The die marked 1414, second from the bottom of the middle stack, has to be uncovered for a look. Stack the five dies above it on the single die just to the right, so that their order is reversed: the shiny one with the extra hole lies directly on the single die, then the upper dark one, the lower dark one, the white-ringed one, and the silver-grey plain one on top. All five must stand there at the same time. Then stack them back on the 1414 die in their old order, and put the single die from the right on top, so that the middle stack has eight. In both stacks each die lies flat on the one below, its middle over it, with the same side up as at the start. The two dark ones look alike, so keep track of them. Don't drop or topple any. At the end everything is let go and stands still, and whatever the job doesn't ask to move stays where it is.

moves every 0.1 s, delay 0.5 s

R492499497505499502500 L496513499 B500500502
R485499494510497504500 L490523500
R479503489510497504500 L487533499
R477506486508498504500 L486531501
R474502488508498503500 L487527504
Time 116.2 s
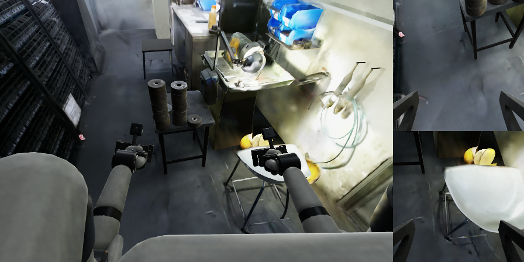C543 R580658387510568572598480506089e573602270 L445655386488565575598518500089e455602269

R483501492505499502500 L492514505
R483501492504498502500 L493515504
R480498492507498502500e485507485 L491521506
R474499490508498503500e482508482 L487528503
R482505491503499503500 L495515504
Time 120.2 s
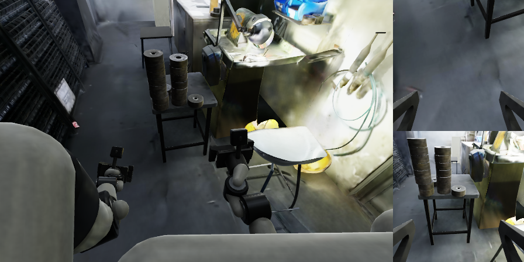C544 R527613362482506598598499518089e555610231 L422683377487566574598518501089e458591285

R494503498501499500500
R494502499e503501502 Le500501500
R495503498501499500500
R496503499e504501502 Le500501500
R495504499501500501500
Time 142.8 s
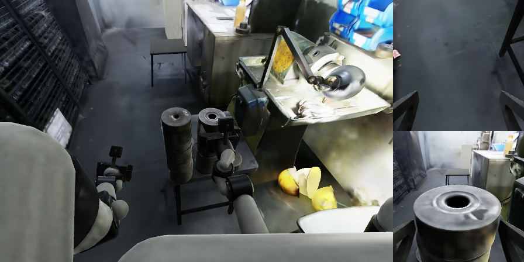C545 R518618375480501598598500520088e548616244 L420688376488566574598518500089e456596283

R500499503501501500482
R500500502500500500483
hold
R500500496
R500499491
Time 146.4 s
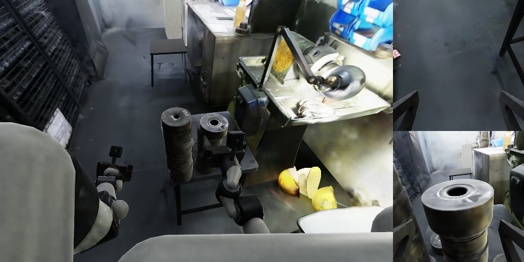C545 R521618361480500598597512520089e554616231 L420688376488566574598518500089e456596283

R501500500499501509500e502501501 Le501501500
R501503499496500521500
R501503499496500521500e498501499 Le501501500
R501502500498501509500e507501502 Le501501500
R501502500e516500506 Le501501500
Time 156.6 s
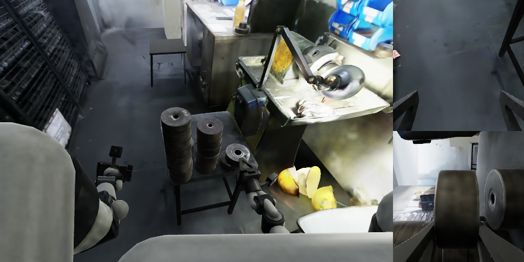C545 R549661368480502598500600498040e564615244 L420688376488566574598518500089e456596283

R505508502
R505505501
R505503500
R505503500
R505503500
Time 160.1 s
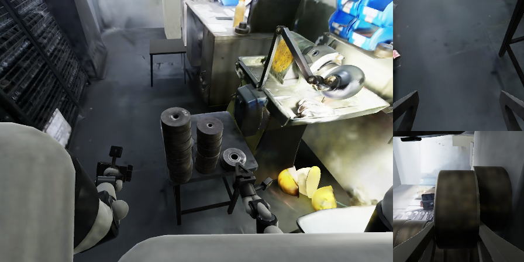C545 R547670370480498598500600502044e562614253 L420688376488566574598518500089e456596283

R500507495
R500503498
R502499492
R503496486
R503498484
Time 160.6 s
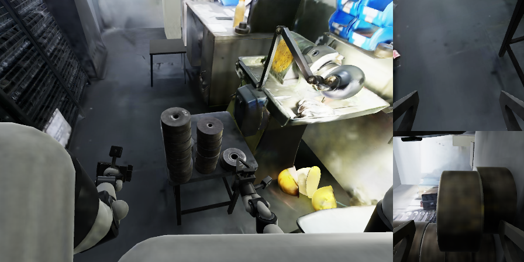C545 R547669370480499598500600501088e562614253 L420688376488566574598518500089e456596283

R503501486493500498500
R503501488489500498500
R504498491489500498500
R503502493493500499500
R502502493494500499500
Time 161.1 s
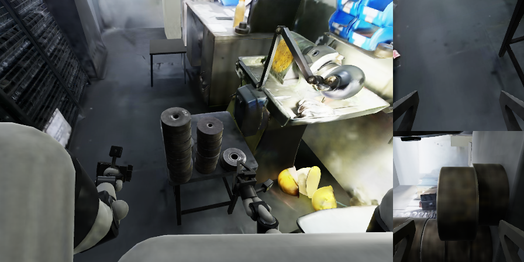C545 R548670366480500598500600500088e563615248 L420688376488566574598518500089e456596283

R502501493492501499500
R503499492491501498500
R502500493491500498500
R501501495498494478500
R501501497506488457500
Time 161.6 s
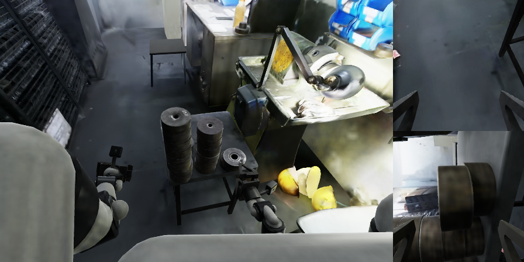C545 R549670362480515597503599485088e565615241 L420688376488566574598518500089e456596283

R500499499509484449500e516496503
R502496503510484449500e515496507
R501497504510484449500
R500500501509484449500
R503500501509485449500
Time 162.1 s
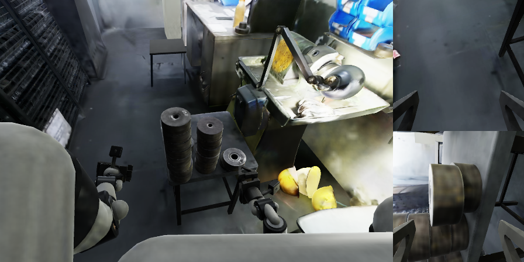C545 R550671358482529594526593476088e567615238 L420687376488566574598518500089e456596283

R504498503510485449500
R503498503506491470500
R503498503502497491500e499501500
R502499502e495503496
hold
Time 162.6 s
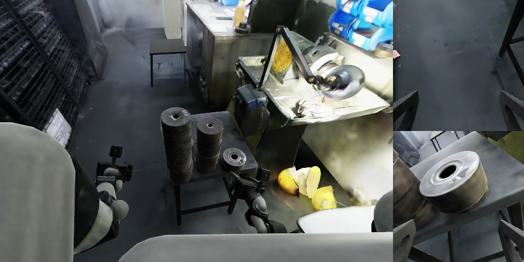C545 R549670358481528594593535508088e575612241 L420688376488566574598518500089e456596283

R495499500
R495499500
R497500501
hold
hold
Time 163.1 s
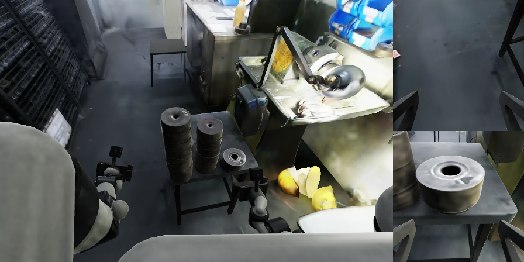C545 R552670359483528594598499518088e578611244 L420688376488566574598518500089e456596283

hold
hold
R498501508500500500481
R496500517500500500481
R496499521500501500490
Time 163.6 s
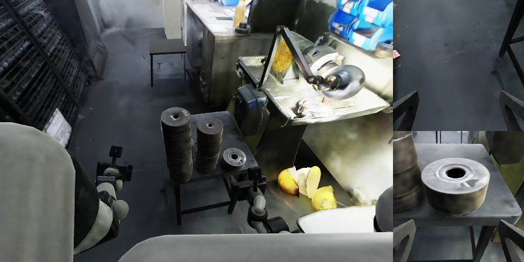C545 R550670359481527594598499520088e578611244 L420688376488566574598518500089e456596283

R497494522e485504512
R498496516e485505507
R500499511
R499502508
R500501508
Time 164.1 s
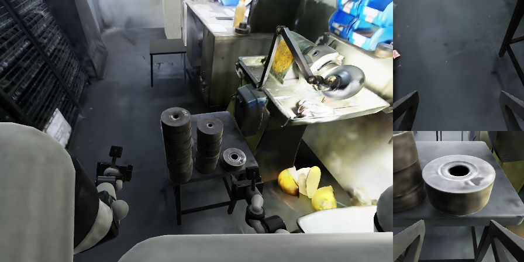C545 R549671361481529594598500520068e576611246 L420688376488566574598518500089e456596283

R500497513
R500497516
R498496519e488501513
R496495521e487501515
R496494521
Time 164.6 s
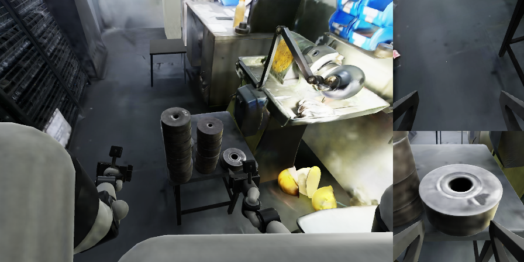C545 R547671367481528594598500520068e571613250 L420688376488566574598518500089e456596283

R497493519
R499493513
R500493509
R501494501504500500500
R502493495506500501500
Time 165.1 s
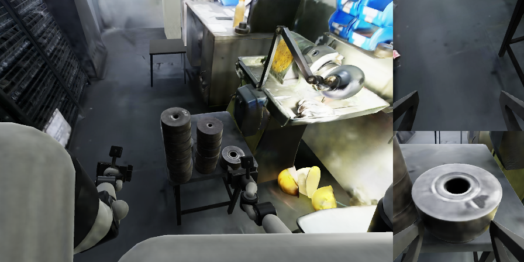C545 R546672372482529594598500519069e567613255 L420688376488566574598518500089e456596283

R502491481507500501520
R503492468506500501520
R505499474503500500512
R493489484502501500500
R480466494505501501500e494504478
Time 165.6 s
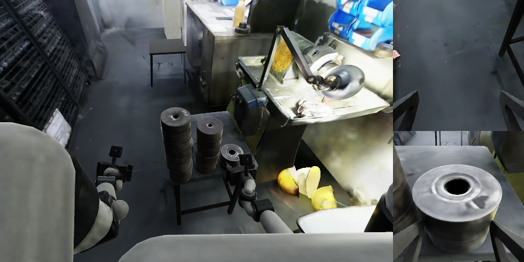C545 R546671375481527594598500520070e566612257 L420688376488566574598518500089e456596283

R472453498507500502500e489505478
R473458497506501502500
R474462495505501501500
R473462495505501501500
R475457497506501501500e479504486
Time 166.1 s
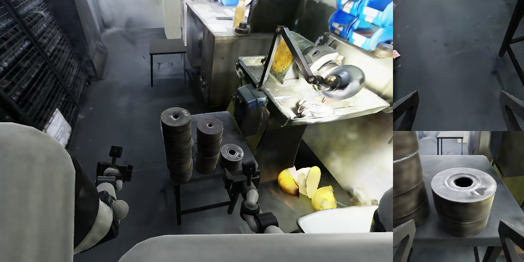C545 R544665365480519596598499520088e567614246 L420687376488566574598518500089e456596283

R475458497505501501500e473504486
R476466497505501502500
R479470498506501502500
R493484499504502501500e486501496
R499493500e489501496
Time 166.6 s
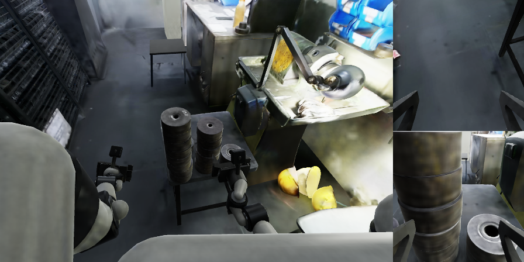C545 R530642364480508598598499521088e564615239 L420687376488566574598518500089e456596283

hold
R502500501
R502499501
R502499501
hold
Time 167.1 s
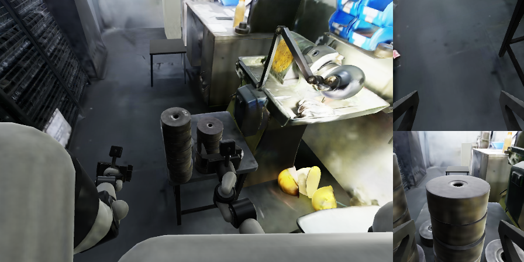C545 R520629363480500598598499520088e555616235 L420687376488566574598518500089e456596283

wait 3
R499499510
R497499521
R496497527
R495496528e480500522
R495497522e482500516
R497499511e497500510 Le501501500
R497499508
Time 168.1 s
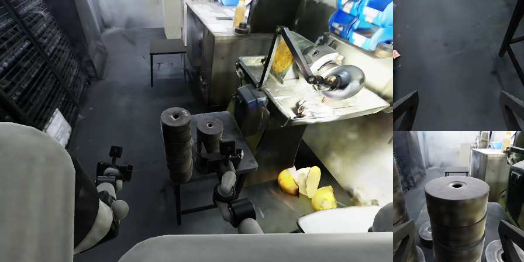C545 R520628365481500598598500519088e553616236 L420687376488566574598518500089e456596283

R499500507
R500500506
R500501503
R500501503
R500501502499500500483
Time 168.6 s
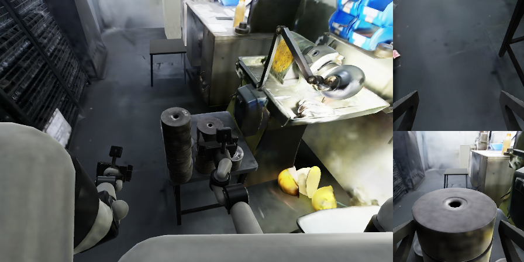C545 R518627374481499598598500519089e548616244 L420687376488566574598518500089e456596283

R500501502499500500482
R500501502499500500483
R500501502
R501500497
R502500492
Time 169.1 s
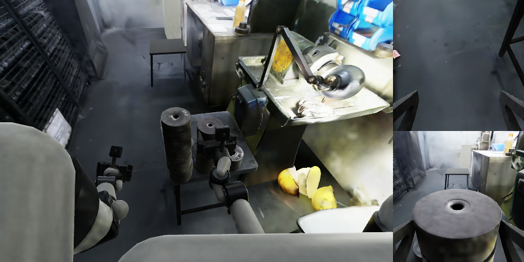C545 R517627376480499598598499520089e548616246 L420687376488566574598518500089e456596283

R503503485
R503500488e503502488 Le501501500
R504500485e500502485
R502500490e505501491 Le501501500
R502500487
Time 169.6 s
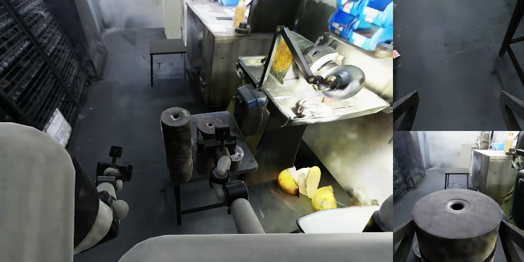C545 R517627376480500598598499520089e549616246 L420687376488566574598518500089e456596283

R502501486
R502500487
R501499490
R500499493501500500514
R499499494
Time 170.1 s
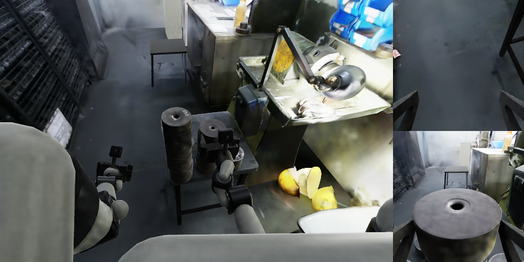C545 R520627372481501598598499519089e550616242 L420687376488566574598518500089e456596283

R500500489
R500502490e505500492 Le501501500
R500505488
R500504488
R500503489
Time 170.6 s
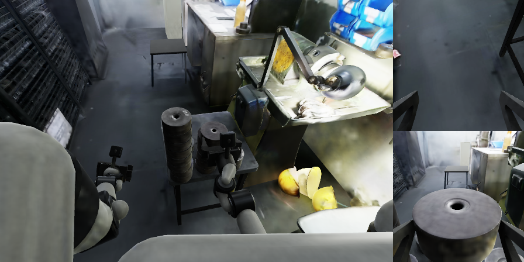C545 R521627369481501598598499519088e552616239 L420687376488566574598518500089e456596283

R499503490499500504500
R499501493500500504500e502500495 Le501501500
R499502492500500505500
R499502494e503500496 Le501501500
R499503493499499504500
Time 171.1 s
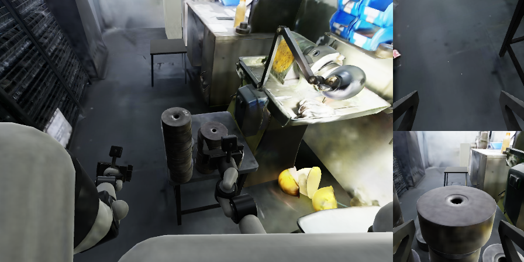C545 R521627365481501598598499519089e553616236 L420687376488566574598518500089e456596283

R500502491499499506500
R500502492499499504500e501500493 Le501501500
R498503492499499504500e496500491
R498502493499499504500
R498502495e504500496 Le501501500
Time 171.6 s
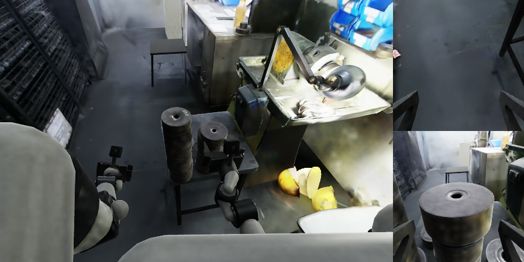C545 R522627363481500598598506519089e553616234 L420687376488566574598518500089e456596283

R498500498e512500502 Le501501500
R500500498497500520500
R498500498497499520500e500500498 Le501501500
R498500498499499508500e507500501 Le501501500
R500500498497500520500
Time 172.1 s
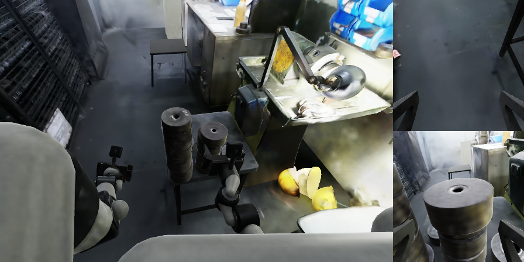C545 R522628360481501598597513519089e553616231 L420687376488566574598518500089e456596283

R499500498497500520500e497500497 Le501501500
R498499498500500508500e505500500 Le501501500
R500500498497500520500
R499500499497499520500e500500498 Le501501500
R497500498499499508500e507500501 Le501501500
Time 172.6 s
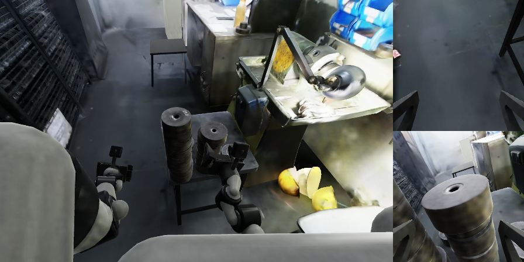C545 R522628360481502598592536517089e555616231 L420687376488566574598518500089e456596283

R499501498497500520500
R499501498497500520500e499500498 Le501501500
R498500498499500508500e506500501 Le501501500
R500501498497500520500
R500501499497499520500e500500498 Le501501500
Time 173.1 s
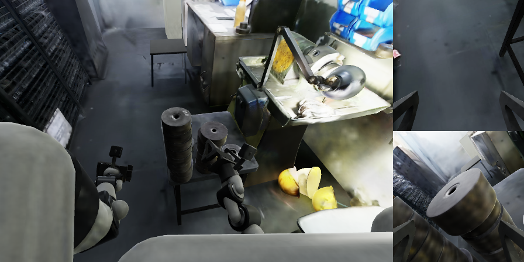C545 R522628360481501598577562515089e554616231 L420687376488566574598518500089e456596283

R499500499496499528500
R500500498497500520500e498500497 Le501501500
R500498498499501508500e506500500 Le501501500
R500500498497500521500
R499502498496499520500e501500498 Le501501500
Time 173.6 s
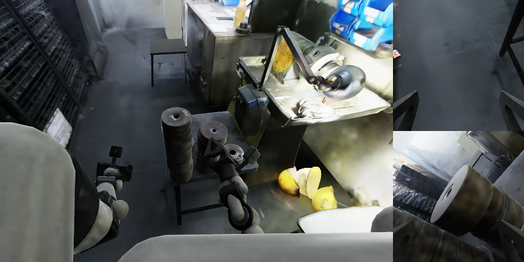C545 R522628360481501598554584510089e555616231 L420687376488566574598518500089e456596283

R501499499496500528500
R501499499497501520500
R501499499500501508500
hold
R500500498
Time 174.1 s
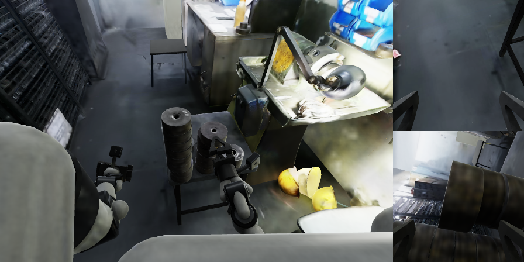C545 R521628360480502598521598503089e554616230 L420687376488566574598518500089e456596283

R500501498
R500501498
hold
hold
hold
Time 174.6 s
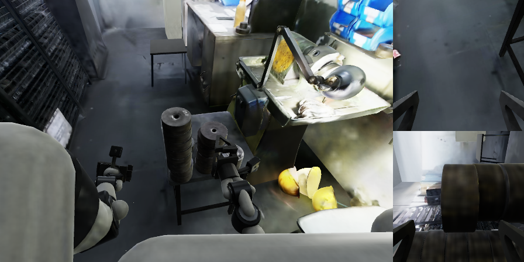C545 R522628360480501598500600499089e553616230 L420687376488566574598518500089e456596283

hold
R500500507500500500487
R500501514500500500487
R500500517500500500492
R501500517
R500501512499500500460
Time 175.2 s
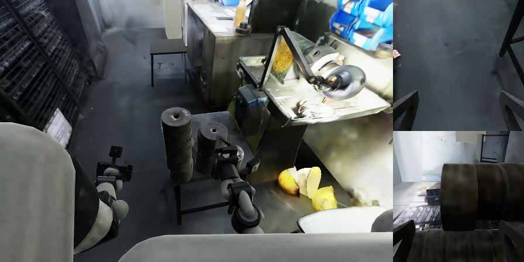C545 R522628359480501598500600499089e553616230 L420687376488566574598518500089e456596283

R499502509499500500460
R499503505499500500466
R500498504500500501486
R500497503501500501487
R500497503501500500487
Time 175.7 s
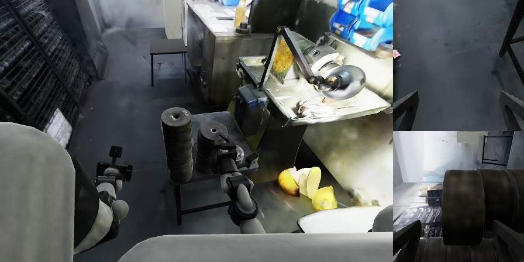C545 R522627365481500598501600501068e552616234 L420687376488566574598518500089e456596283

R499487507
R499478510
R500482508
R501484506
R501486505
R501486505
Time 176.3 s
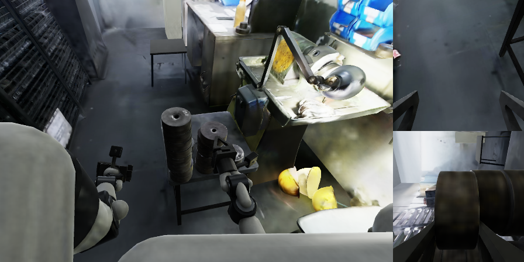C545 R522629366481501598501600499041e551616235 L420687376488566574598518500089e456596283

R501486505
R501486505
R501486505
R500487504503500501490
R500487504503500501490
R501488504503500501490
R500488503503500501490
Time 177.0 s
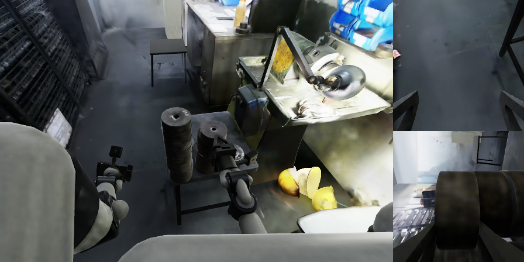C545 R521628367481504598502600496041e551616237 L420687376488566574598518500089e456596283

R501489503503500501490
R500490503503500501490
R500490503
R500490503
R500491502
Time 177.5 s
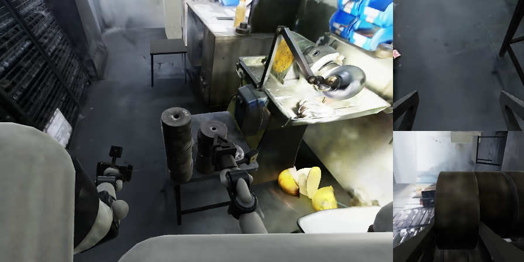C545 R522628367481505598502600495040e551616237 L420687376488566574598518500089e456596283

R500491502
R500492502
R500495502
R500497501
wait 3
R500496499
R501491498
R512485492
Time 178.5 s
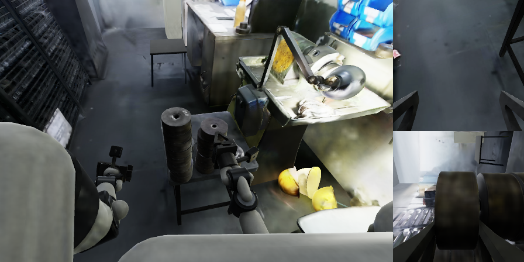C545 R522625368481503598501600498040e551616237 L420687376488566574598518500089e456596283

R521485486
R532496482
R536509482496501498490
R531517482495500498490
R528516482495499499490
R528511481496498499490
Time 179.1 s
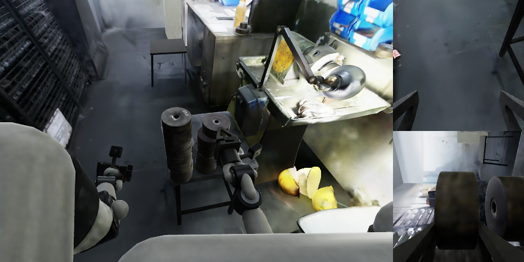C545 R524618367480500598500600500040e552616236 L420687376488566574598518500089e456596283

R530506483
R528517490
R526530496
R517532497
R507537502496499499490
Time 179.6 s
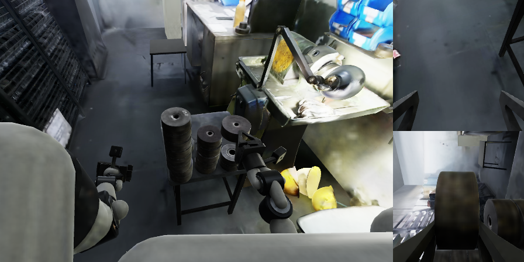C545 R540617361481501598500600499040e559615229 L420687376488566574598518500089e456596283

R500536509
R500534512
R501535513
R503534515
R503532515
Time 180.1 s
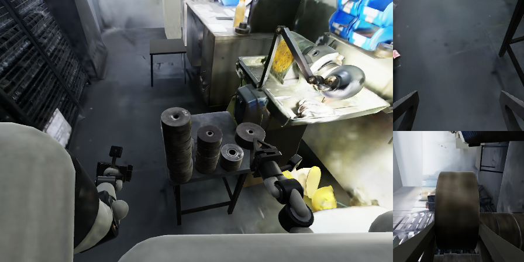C545 R552624358481502598501600498040e564615226 L420687376488566574598518500089e456596283

R503528512
R504524510
R504520509
R505516507
R505513506
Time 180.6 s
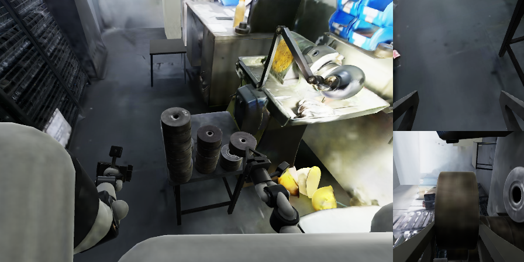C545 R550640364480502598501600498040e564615233 L420687376488566574598518500089e456596283

R505509504
R506509504
R506510503
R506511504
R506511503
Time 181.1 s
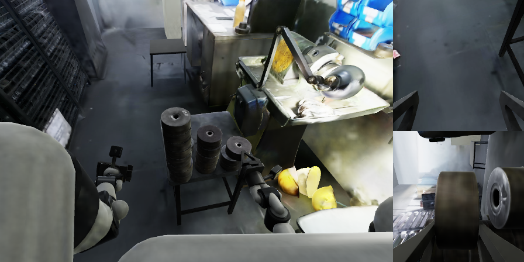C545 R549650368479502598500600498040e563616239 L420687376488566574598518500089e456596283

R506511503
R507509502
R507506502
R507504501
R506503501
